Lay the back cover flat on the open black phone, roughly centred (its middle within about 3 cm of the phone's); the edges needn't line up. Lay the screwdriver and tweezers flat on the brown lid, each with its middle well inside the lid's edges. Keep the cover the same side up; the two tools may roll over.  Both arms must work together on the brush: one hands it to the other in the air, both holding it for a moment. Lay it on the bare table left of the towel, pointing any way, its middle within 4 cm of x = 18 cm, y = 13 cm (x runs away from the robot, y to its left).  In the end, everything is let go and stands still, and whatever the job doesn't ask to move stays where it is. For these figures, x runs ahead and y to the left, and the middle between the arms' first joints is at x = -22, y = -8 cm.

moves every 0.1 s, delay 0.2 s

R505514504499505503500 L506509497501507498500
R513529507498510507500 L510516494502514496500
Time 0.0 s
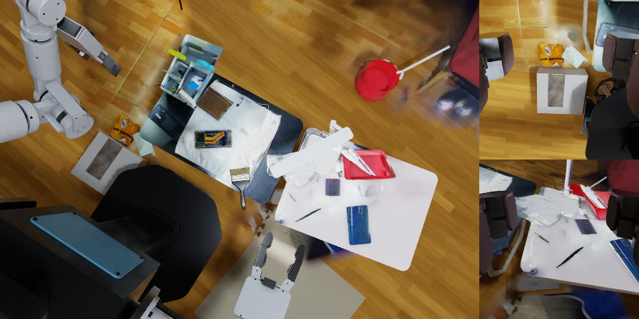C585 R541797202541537583591476466101e435707086 L383774354500600499585499447102e369731311

R517540513498514510500 L512522492502518495500
R520549516497517512500 L512524492502519495500
R521549518498518513500 L512524491502519496500
R523547518498517512500 L513524491502520495500
R527545518497517512500 L516525489501519494500
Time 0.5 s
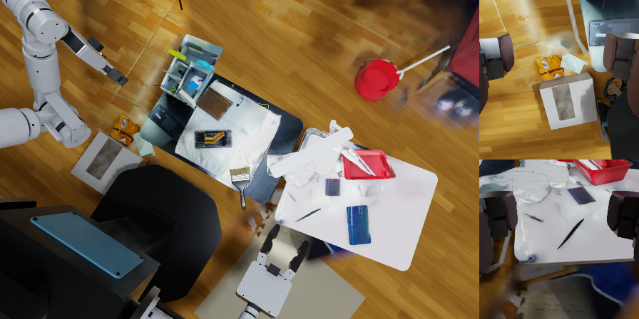C585 R549817205551549571584488447101e434716095 L389784352509600501565495424102e365739304

R530543519498517512500 L515525489501518495500
R527533517499513509500 L514525489501519495500
R523523513499510507500 L514524490501519495500
R513511508499506504500e523517498 L514525490502519495500
R505501504e516506490 L513525490502520495500e485514489
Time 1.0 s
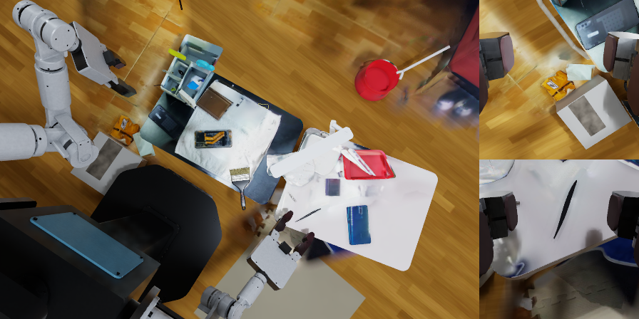C585 R562839213557563552567501426101e441734107 L398797348520598500531494405102e369745290

L514525489501519495500e474516496
R501502498 L510525492502519496500
R501501499 L511525491502520495500
R501501499e510501490 L511525491502520495500
Re514501486 L509525490502520496500e468512504
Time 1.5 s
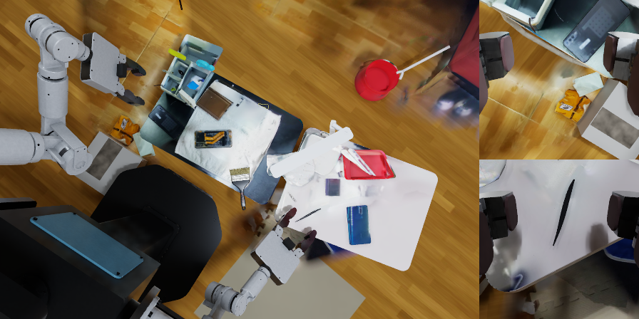C585 R564840215557564551565502424101e447738105 L407810343531595495493497400102e360752285

L508525488502520496500e466511506
L505525487498517492500
L504525486494514489500
Re516500485 L504523485492513488500
Re518500484 L503522485492512488500
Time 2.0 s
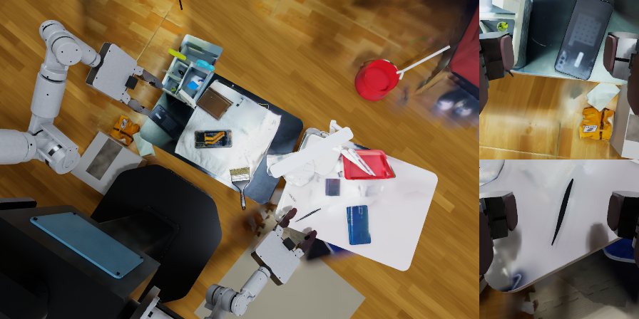C585 R564841215558564550564502424101e450739102 L415822336540590483457502410102e347756286

L501523484491512487500
L500523482490512487500
L500520484491510488500
Re517500486 L500518486492509490500
Re516500487 L498510493496505495500
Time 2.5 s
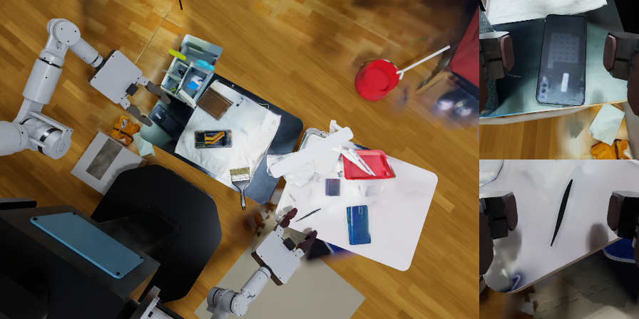C585 R565841215558564550564502423101e453739099 L417835326554573458437503423102e337755294

L497502500
hold
L498500500
hold
hold
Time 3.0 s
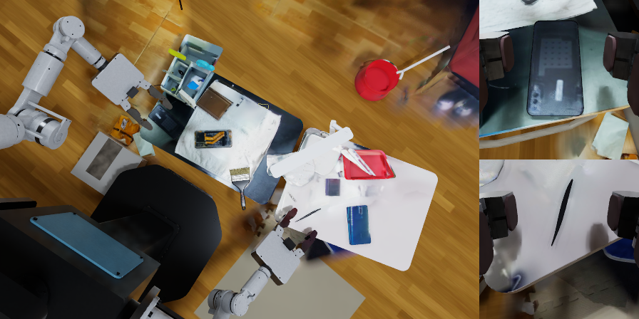C585 R565841215558564550564502423101e456739097 L418839323556567451432503426102e335753300

hold
hold
hold
hold
R514503506498503502460 L501504488
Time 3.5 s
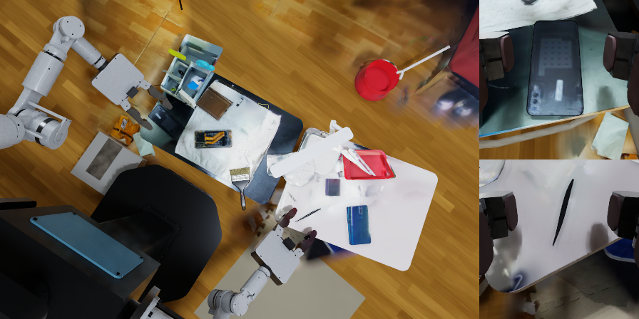C585 R564841215558564550564503423101e458740098 L418839323556567451432503426102e335753299

R527507513496507505460 L503508476
R532506522496508506461 L503512471499500501500
R534507523496509506460 L503513473
R522509516499505503500 L502514484
R509510509501501500494 L501514494
R502510500499500500489 L500508499
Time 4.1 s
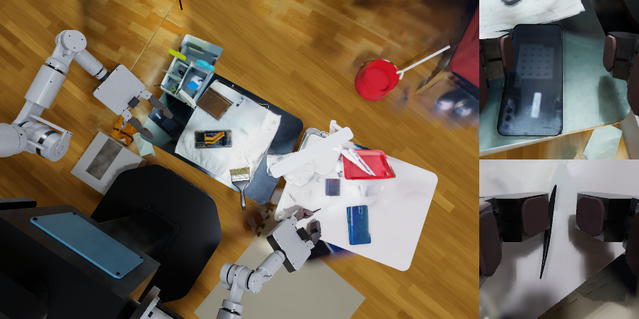C585 R577846221557573538553502416021e474752106 L418843314556567451433503426102e335757291

R501503500e505501499 L500502499
hold
R501500499500500500505
hold
hold
